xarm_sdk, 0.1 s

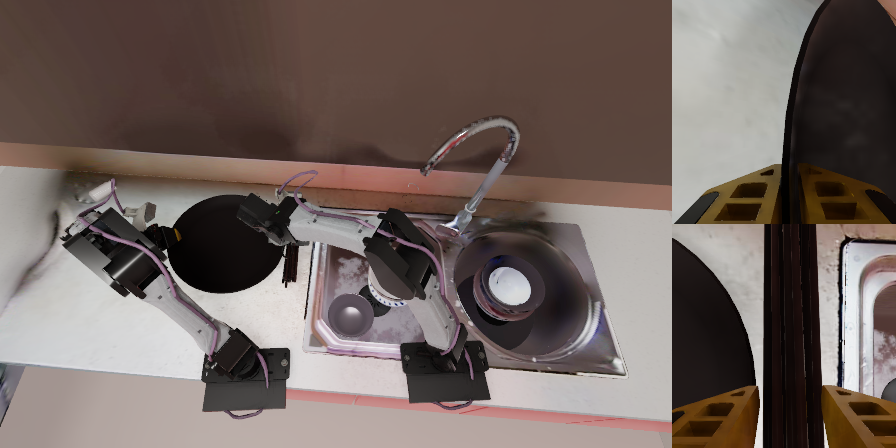R 312 125 294, 52 -4 -86, -6 -100 1, 32. L 327 445 255, 52 -56 -65, -3 -77 64, 6. Camera -163 36 1095, 52 -3 -85, -4 -100 1
right.set_servo_cartesian([312.3, 125.1, 294.1, 179.4, -31.2, -2.9])
right.set_gripper_position(287)
left.set_servo_cartesian([326.8, 444.6, 254.7, 135.5, -24.5, 20.2])
left.set_gripper_position(56)

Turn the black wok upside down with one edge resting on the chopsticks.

right.set_servo_cartesian([311.7, 131.2, 293.9, 179.4, -31.1, -3.1])
right.set_gripper_position(0)
left.set_servo_cartesian([331.2, 471.4, 306.3, 143.6, -28.6, 17.1])
left.set_gripper_position(0)
